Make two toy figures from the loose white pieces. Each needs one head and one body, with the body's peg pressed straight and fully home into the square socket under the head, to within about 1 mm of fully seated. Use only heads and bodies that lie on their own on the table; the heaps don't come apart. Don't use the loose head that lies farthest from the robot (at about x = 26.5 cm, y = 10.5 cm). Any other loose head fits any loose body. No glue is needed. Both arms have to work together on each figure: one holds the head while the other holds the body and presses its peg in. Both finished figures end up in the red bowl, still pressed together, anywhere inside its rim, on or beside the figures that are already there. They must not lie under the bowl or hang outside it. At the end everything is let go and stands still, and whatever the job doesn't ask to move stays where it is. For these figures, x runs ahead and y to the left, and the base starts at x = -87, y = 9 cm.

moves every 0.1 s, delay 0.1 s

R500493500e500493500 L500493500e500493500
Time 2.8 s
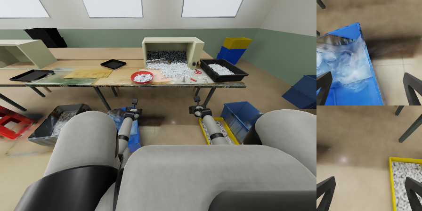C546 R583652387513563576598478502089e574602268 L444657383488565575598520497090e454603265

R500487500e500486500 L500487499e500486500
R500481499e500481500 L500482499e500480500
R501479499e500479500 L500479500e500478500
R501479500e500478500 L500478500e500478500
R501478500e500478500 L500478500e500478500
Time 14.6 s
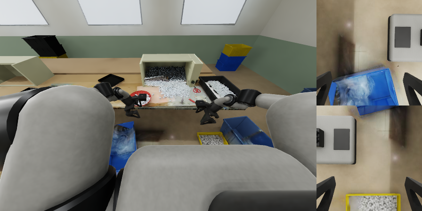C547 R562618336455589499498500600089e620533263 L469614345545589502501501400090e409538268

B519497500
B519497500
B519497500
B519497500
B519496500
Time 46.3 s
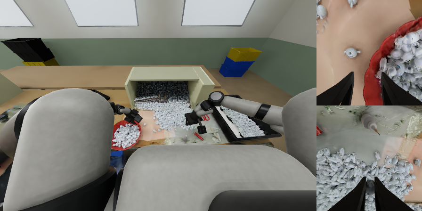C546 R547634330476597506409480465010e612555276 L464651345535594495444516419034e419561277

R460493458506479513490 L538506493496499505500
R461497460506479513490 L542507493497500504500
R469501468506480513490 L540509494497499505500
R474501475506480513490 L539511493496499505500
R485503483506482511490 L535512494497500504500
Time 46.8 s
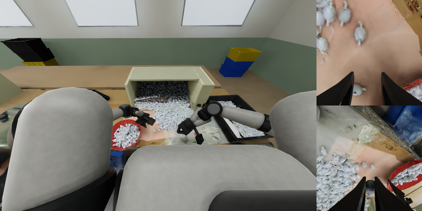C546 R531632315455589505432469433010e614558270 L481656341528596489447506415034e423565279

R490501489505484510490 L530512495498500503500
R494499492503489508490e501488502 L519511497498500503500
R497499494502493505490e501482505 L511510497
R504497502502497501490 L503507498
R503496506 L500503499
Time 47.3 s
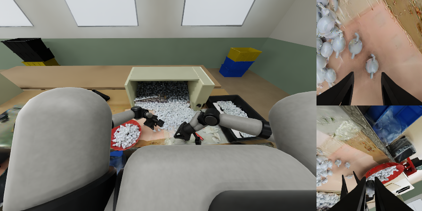C546 R526633311443582500453467418010e614559269 L493661339525596487447502415034e430571283

R501498499 L497502500
R501499498 L498501501
R501499498 L498501501
R501499498
hold
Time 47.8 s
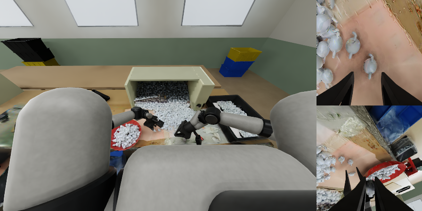C546 R526632312443582500453467418010e614558269 L492661339524596487447502415034e430571282

hold
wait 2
L500505498499499500500
L499510497
L500509497
L502506500
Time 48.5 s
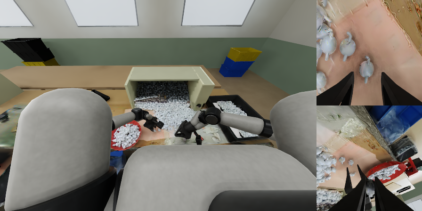C546 R527632312443582500453467418010e615557269 L491665338523596485448499415034e431573282

L503504501
L504505501
L503504502
L504503502
L504503503
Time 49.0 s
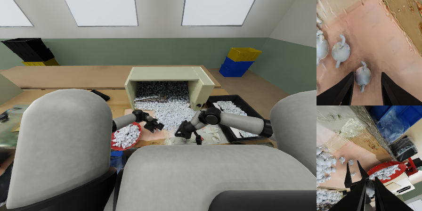C546 R527632312443582500453467418010e615557269 L492668337522596484448498415034e432575282

L504503503
L503500503502499499467
L502498503502499499467
L501498502501499499482
L501498502501499499482
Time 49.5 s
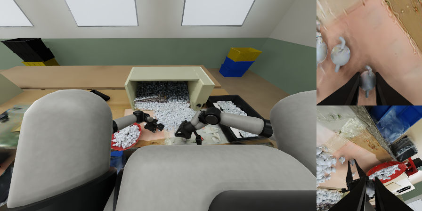C546 R527632312443582500453467418010e615557269 L492670337522596485448499415019e433576282

L501498502501500499482
L501498502
L501498501
L501498501
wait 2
R499498500 L498488501
R498497500 L497477502
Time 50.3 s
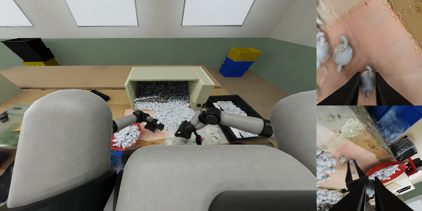C546 R527632311443582500453467418010e615557269 L493669337523596486448500415019e432575282

R497496500 L498475499497498497490
R496494500500499501490e498485509 L497478499494497495490
R495493501e497481511 L502475493489496491490
R498491509 L507469488487496488490
R495490511503500500490 L512464487486496485490
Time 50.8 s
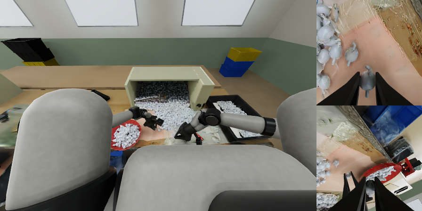C546 R526631310442582498454466418010e614553271 L496656336539589477454497411019e428571281

R493492504 L512463485484496484490
R494493503e497487508 L513463484484495484490
R495493503e496485509 L514464483484495484490
R496491508503499500490 L515465481484495483490
R495491508503499501490 L514465481484495483490
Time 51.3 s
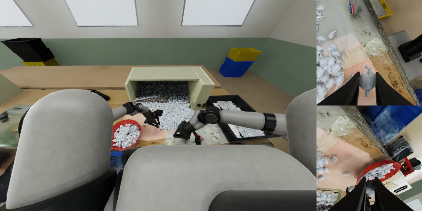C546 R524629309442581497455465418010e613549273 L503638331564568463460488409019e424568279

R494492504 L515465481484496483490
R493492503e496490507 L515465481484496483490
R494493503e496488508 L514469483485496485490
R496493506 L511473485487496488490
R497494507 L507481489490498492490
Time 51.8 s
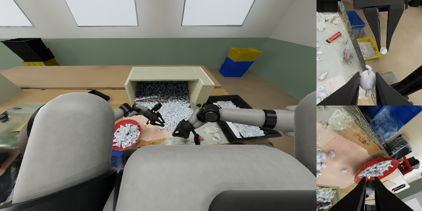C546 R522627310441581498456465417010e612546275 L512620322584532457463475410019e422568275

R496495503 L505486492493499494490
R497496502 L502493495496500497490
R497497503e498494504 L500497497
R498497503e498494504 L499498498
R498497505 L499498498
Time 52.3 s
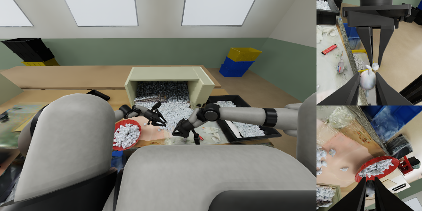C546 R522626310441581497456465417010e612545276 L513617321586526456463472411019e421568274

R499498504 L499498498
R499499502 L499498498
L500498498
hold
hold
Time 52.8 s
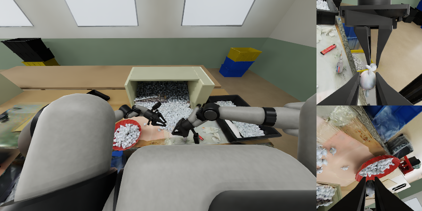C546 R521626311441581498456466417010e612545276 L513617320586525456463472412019e421568274

hold
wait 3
R497497502501499501490
R495495506
R493493508502498501490
R493492509502498502490
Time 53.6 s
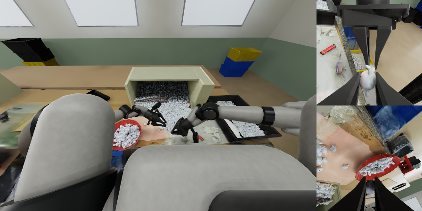C546 R520625313440580499457467416010e611545277 L513617320586525456463471412019e421568274

R494493507
R497496505e496491506
R498496503e496489506
R498495502
R498496502
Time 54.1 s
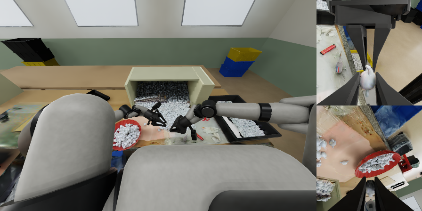C546 R518623315439580499458467415010e609543280 L513617320586525456463471412019e421568274

R499498500
hold
hold
R500498500
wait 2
R499497500
R499496501
R498495502
R497495503
R496495503
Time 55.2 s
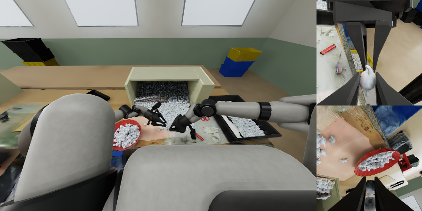C546 R517622316439579499458467415010e609543280 L513617320586525456463471412019e421568274

R497496503
R497496503e496492505
R496496503e495492505
R496496503
R495496503
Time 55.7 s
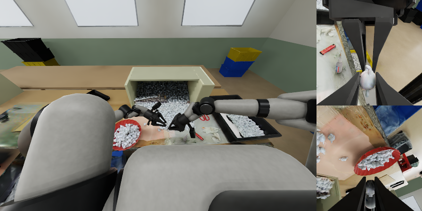C546 R516621317439579499458467415010e608541282 L513617320586525455463471412019e421568274

R496496503
R495495503
R496496503
R495495503
R495495504
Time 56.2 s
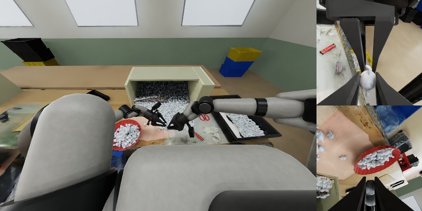C546 R515621317439579499458466416010e607541283 L512617320586526455463471412019e421568274

R495494504
R495494504
R494493504
R500500500500500500490
R500500500
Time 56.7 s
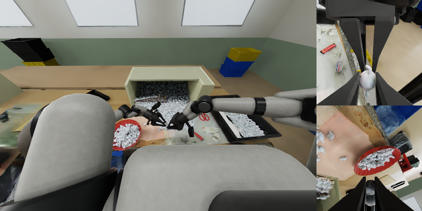C546 R515620318440580498458466416010e607541283 L512617321586526456463471412019e421568274

hold
hold
R499498501500500500515
R499498501500500500515
R499499500500500500513
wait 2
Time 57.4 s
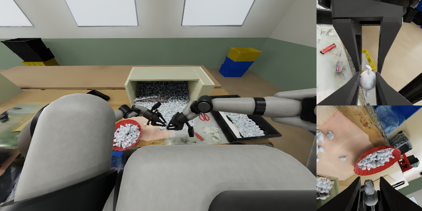C546 R514620318440580498458466416024e607540283 L512617320586526456463471412019e421568274

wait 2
R514489498
R528480495
R526484497 L490503504502498501490
R515494500 L481506507503497502490
R506498497 L467513513505495504490
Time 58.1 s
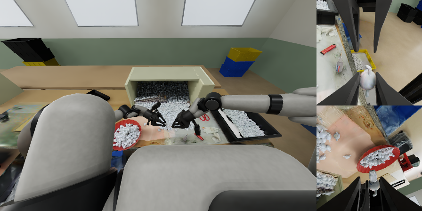C546 R522615318440580499457466416024e610535279 L511617321586526457463473411019e420567273

R505498496 L458517517506493506490
R508499497 L451522518507492507490
R509499497 L449523518507492507490
R509498497 L448524519507492507490
R509498497 L448524519508492507490
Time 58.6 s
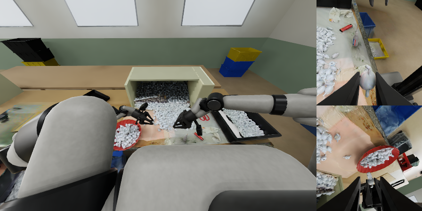C546 R524615317440580498457466416024e611534277 L488626331588539472478482404019e416565270

R509497497 L449524519508492507490
R509497497 L449524518507492507490
R509498498 L451525518507492507490
R509498498 L452526518508492507490
R508498497 L461525515507493505490e507519499
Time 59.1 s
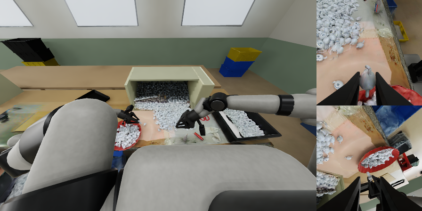C546 R528614317439580498457466416024e612532275 L461638341584553491493494400019e417567268

R508498497 L468524512505494504490e509520500
R505498498 L482520505503497503490
R504498498e499491498 L491517501502498502490
R503498498e499491499 L496508501
R503498501 L498502501
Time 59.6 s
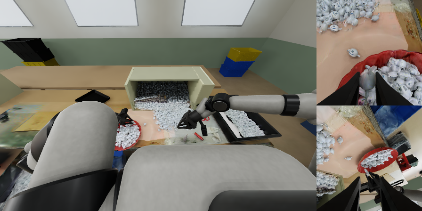C546 R530614315440580498458466416024e612531274 L452647345582557500500500400019e420573269

R501498501
hold
L498500500
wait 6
L500504501
L500509501
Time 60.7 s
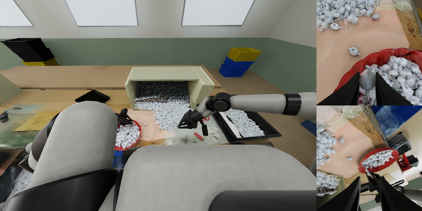C546 R530614316440580498458466416024e612530274 L451648345582558501501501400019e421575269

L501512500
L502511500
L501508500
L502504500
hold
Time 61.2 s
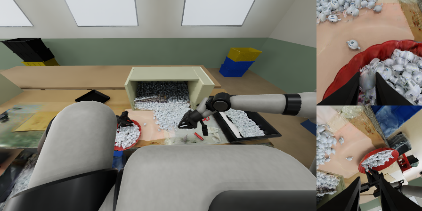C546 R530614316440580498458466416024e612530274 L451654345582557502501501400019e424579271

hold
hold
hold
hold
hold
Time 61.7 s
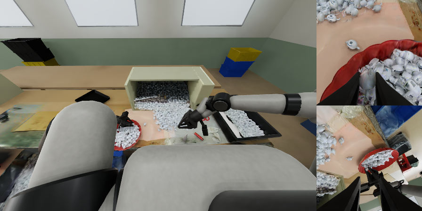C546 R530614316440580498458466416024e612530274 L451655345582557501501500400019e425579271

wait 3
L500499501500500500516
L500499500500500500516
L500499500500500500514
hold
hold
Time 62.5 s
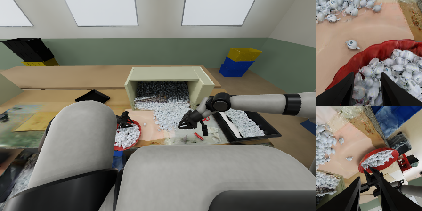C546 R530614316440580498458466416024e612530274 L451655345582557501501500400034e425579272

hold
hold
L496491500
L492484500
L490469501499500500512
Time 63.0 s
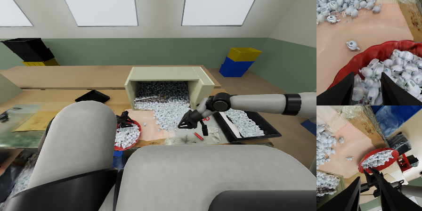C546 R530614316440580498458466416024e612530274 L450652345582557501500502400034e422576271

L489460499498500500512
L489456501500500501506
L487459501
L492471501
L494481501
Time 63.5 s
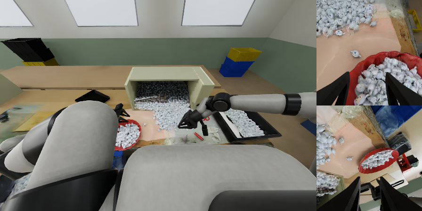C546 R530614316440580498458466416024e612530274 L446633345581558498498500400045e415565267

L497491501
L500497501
L501499502
L501499502
L501499502
L500499502
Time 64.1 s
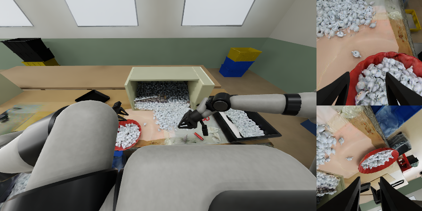C546 R530614316440580498458466416024e612530274 L445631344581558499498500400045e413562266

L500498501
hold
hold
hold
hold
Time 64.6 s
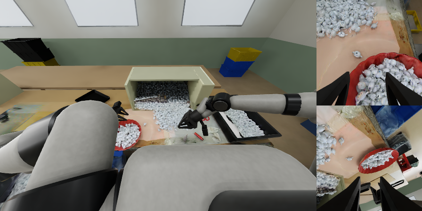C546 R530614316440580498458466416024e612530274 L445631345582558500499500400045e413562266

hold
hold
hold
hold
hold
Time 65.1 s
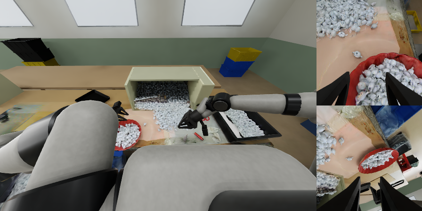C546 R530614316440580498458466416024e612530274 L445631345582558500500500400045e413562266

hold
hold
hold
hold
hold
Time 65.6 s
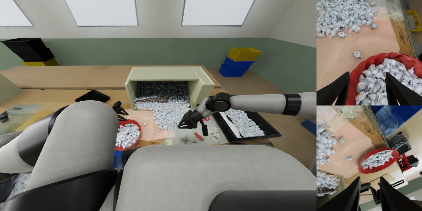C546 R530614316440580498458466416024e612530274 L445631345582558500500500400045e413562266

done
